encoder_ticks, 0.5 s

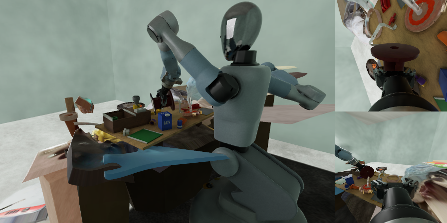R joints -122 54 122 120 67 -34 -53, 301 -464 876, 90 34 -26, 35 -94 0, 104. L joints 102 77 -74 -105 -59 34 17, 560 -9 719, 57 -14 -81, -72 39 -58, 90. Camera -327 901 1052, 63 -72 -29, -75 -66 -1
664,2665,3435,3408,2805,1657,1444,104,3203,2922,1203,852,1379,2433,2244,90

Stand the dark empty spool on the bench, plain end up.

664,2665,3435,3408,2805,1657,1444,104,3233,2815,1201,810,1216,2390,2074,48
